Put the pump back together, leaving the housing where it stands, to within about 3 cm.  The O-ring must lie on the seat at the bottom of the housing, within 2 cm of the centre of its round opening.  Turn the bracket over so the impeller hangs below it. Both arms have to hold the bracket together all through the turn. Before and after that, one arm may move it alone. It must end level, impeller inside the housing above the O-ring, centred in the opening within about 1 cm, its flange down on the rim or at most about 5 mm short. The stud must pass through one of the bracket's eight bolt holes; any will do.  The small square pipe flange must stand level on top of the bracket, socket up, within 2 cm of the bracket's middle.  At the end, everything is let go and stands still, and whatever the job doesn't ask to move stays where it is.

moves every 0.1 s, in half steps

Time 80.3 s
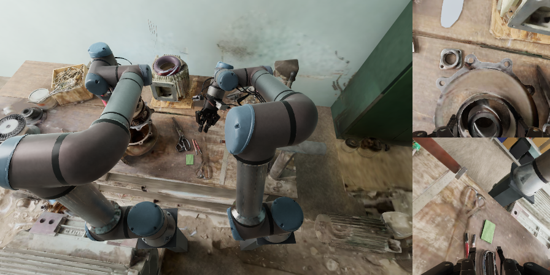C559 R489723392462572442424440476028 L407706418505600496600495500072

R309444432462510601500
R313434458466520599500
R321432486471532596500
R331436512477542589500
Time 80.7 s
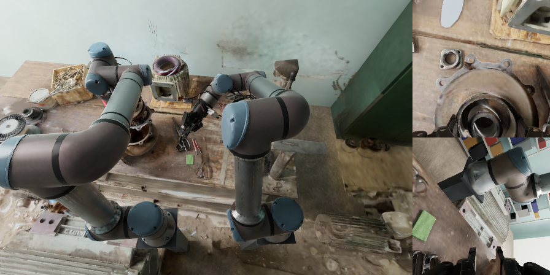C559 R466716385434540437455411491028 L407706418505600496600495500072

R343444541482552582500
R359458564488560571500
R376474584492566560500
R395494600497570546500
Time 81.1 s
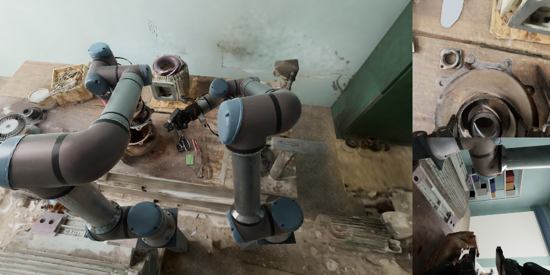C559 R448709391412512453485401503028 L407706418505600496600495500072

R412514607499570535500
R430532611502568523500
R446546608504564513500
R462554601503560505500
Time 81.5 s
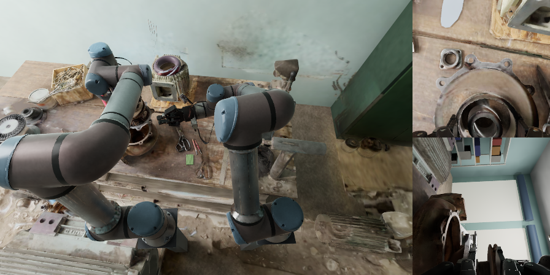C559 R438711404402500480499400505028 L407706418505600496600495500072

R474560591504552499500
R483558578505546495500
R490552561503536493500
R494542544503526494500
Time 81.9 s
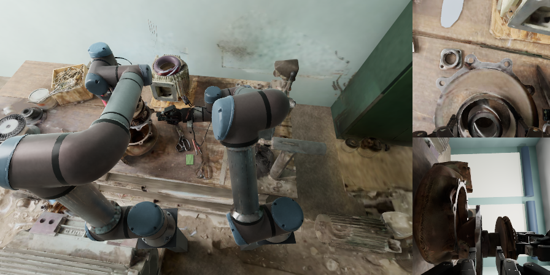C559 R436718414400502500498400504028 L407706418505600496600495500072

R497528528501516496500
R499518516500508498500
R499512506
R500508502
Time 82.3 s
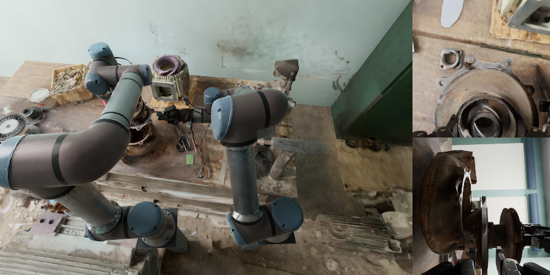C559 R435720416400503505498400503028 L407706418505600496600495500072

R500506502
R500506500
R500504500
hold
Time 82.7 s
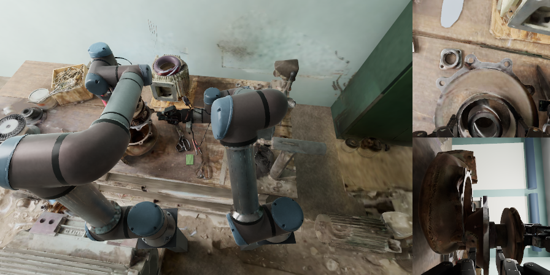C559 R435721416400503505497400503028 L407706418505600496600495500072

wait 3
R494498501
R485498501
R481496502
R477496504
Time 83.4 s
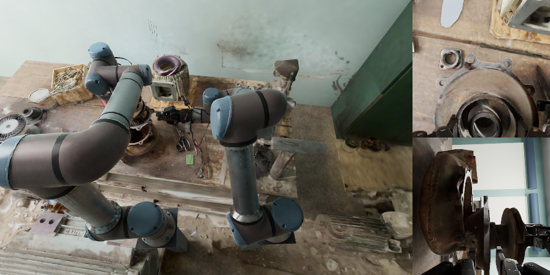C559 R434721416400503505497400503028 L407706418505600496600495500072

R477496502
R479496502500502498500
R481496502
R481496502
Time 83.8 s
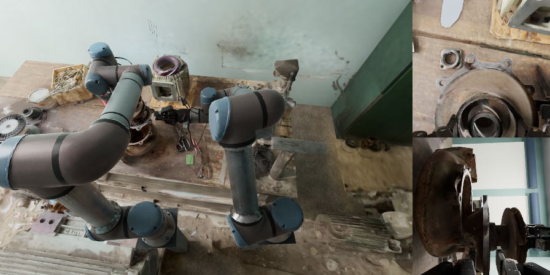C559 R431720416400503505497400504028 L407706418505600496600495500072

R483496503
R487496502
R489498502
R489498502
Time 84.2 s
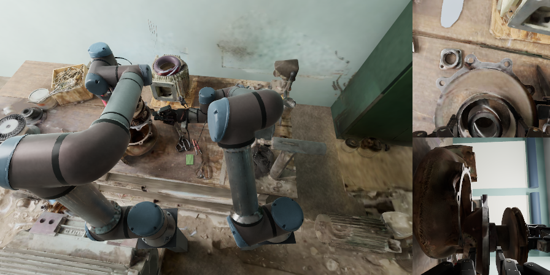C559 R430720417400504506497400503028 L407706418505600496600495500072

R489498502
R489498502
R491498502
R491498502
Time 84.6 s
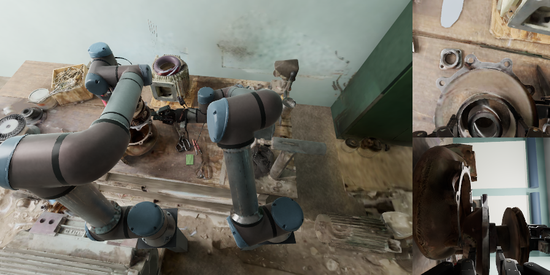C559 R429720417400504506497400503028 L407706418505600496600495500072

R491498502
R492500500
R492500500
R492500500
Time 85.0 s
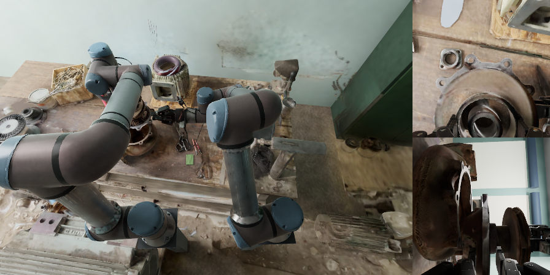C559 R428720417400504506496400503028 L407706418505600496600495500072

R491498502
R491498502
R491498502
R491498502
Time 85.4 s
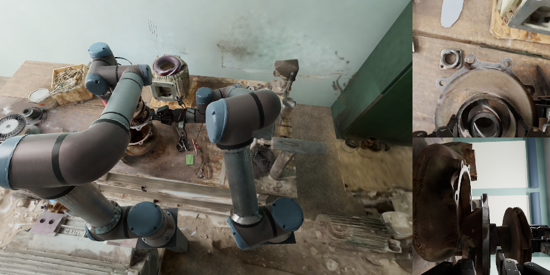C559 R427720417400504506497400503028 L407706418505600496600495500072

R494498501500500500472
R496498501500500500472
R498498502500500500472
hold
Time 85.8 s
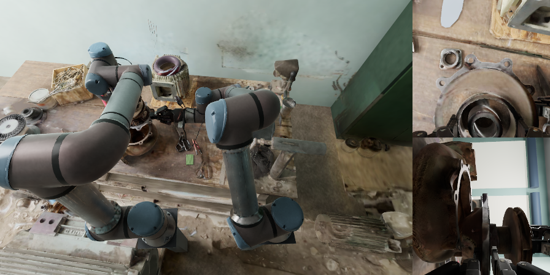C559 R426720417400504506496400503013 L407706418505600496600495500072

R500498502500500500484
R500498502500500500490
R500498502500500502490
R500498502500500502490
hold
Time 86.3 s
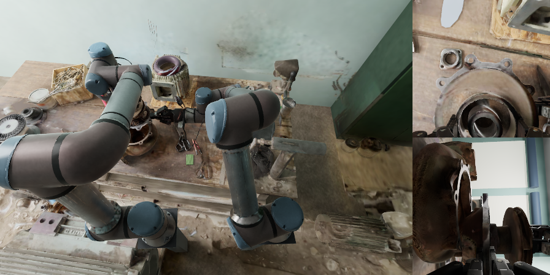C559 R426720417400503506497400504010 L407706418505600496600495501072

hold
hold
hold
hold
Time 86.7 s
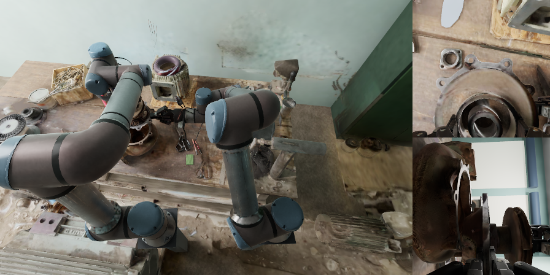C559 R426720417400503506497400504010 L407706418505600496600495501072

hold
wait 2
L500498500500500500516
L500498500500500500516
L500498500500500500516
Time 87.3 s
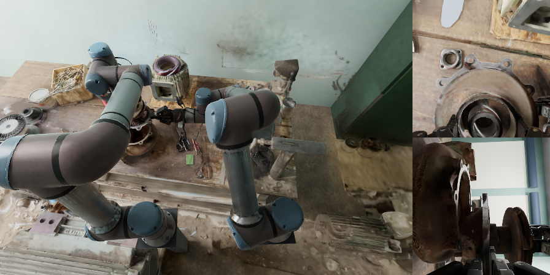C559 R426720417400503506497400504010 L407706418505600495600495501074

L500498500500500500516
L500498502500500500513
hold
hold
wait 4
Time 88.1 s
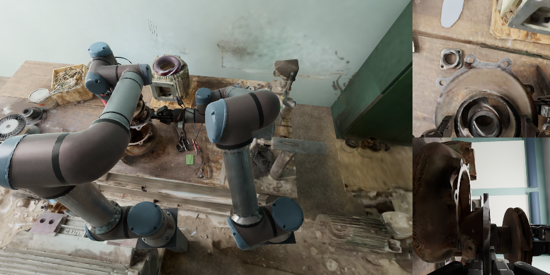C559 R426720417400503506497400504010 L407706418505600495600495501088

hold
L484462499501500494492
L467424500500500490492
L435396500502500480475
L408382501501500472475
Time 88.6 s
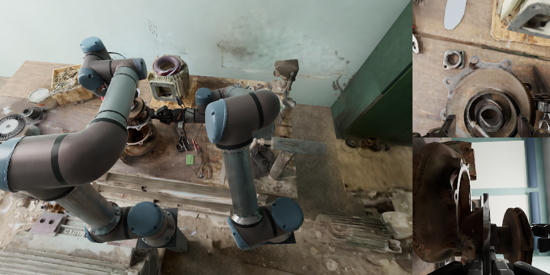C559 R426720417400503506497400504010 L403699418509599496600491501080

L386378498501498465465
L374380500501498462466
L366380498500498459462
L362380500500498457466
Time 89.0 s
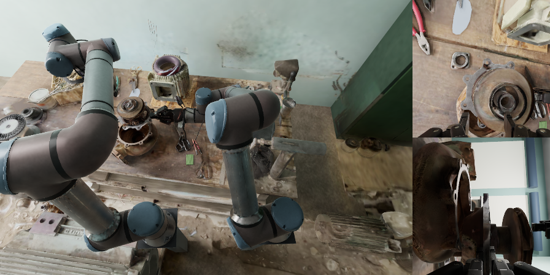C559 R426720417400503506497400504010 L389684418524597496597476501047

L394408498500500467480
L427438498500500478483
L460466498500500488500
L480484498
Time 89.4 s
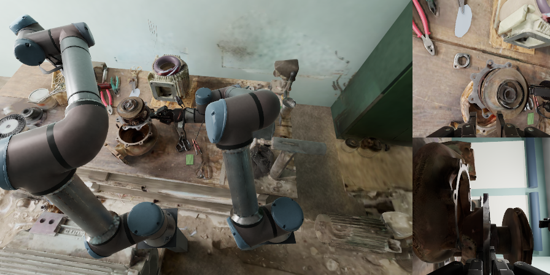C559 R426720417400503506497400504010 L378675418535594496594465501028

L490492498
L496496499
hold
hold
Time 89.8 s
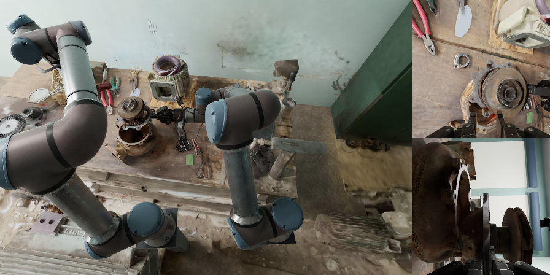C559 R426720417400503506497400504010 L377674418536593496593464501028

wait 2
L502506498500502498500
L505522495496506491500
L508542489490512480500
L511568484482518466500
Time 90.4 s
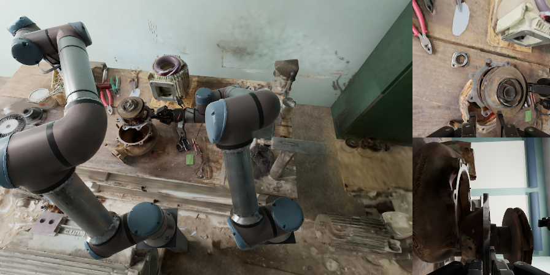C559 R426720417400503506497400504010 L378677418539592493592461500028

L514586478479522451500
L519600475478524437500
L519610473476524424500
L519612473478520412500
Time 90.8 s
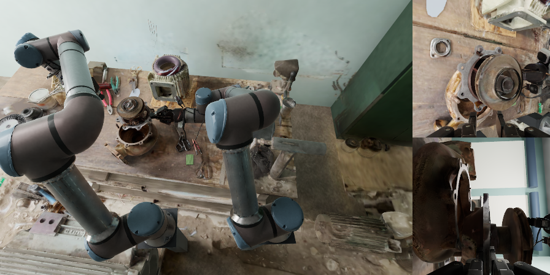C559 R426720417400503506497400504010 L380688415558579480580440496028

L516610479482512403500
L511606488487502398500
L500602498493490399500
L490598510497480402500
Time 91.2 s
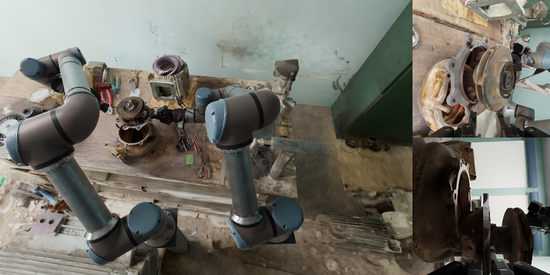C559 R426720417400503506497400504010 L382701413584547473548412499028

L480596519499470408500
L473594525501464419500
L468590528502460429500
L466582530501462443500
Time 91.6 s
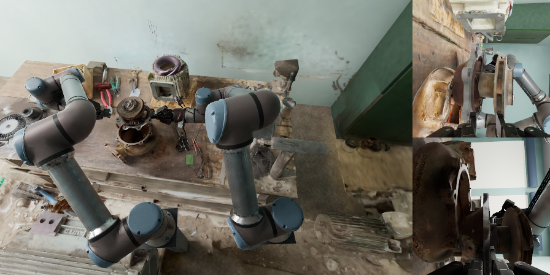C559 R426720417400503506497400504010 L379712415598514486514401503028

L468570526501466455500
L474554519500474469500
L481536513500482482500
L488522508500490490500
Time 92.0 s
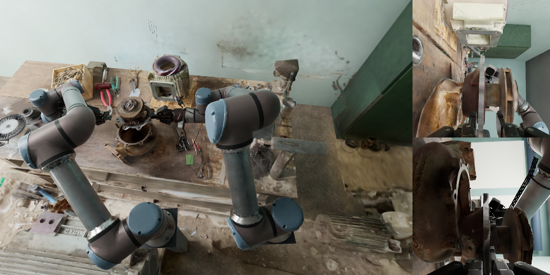C559 R426720417400503506497400504010 L376719418600499497499400504028

L495512505499494494500
L498506502
hold
hold
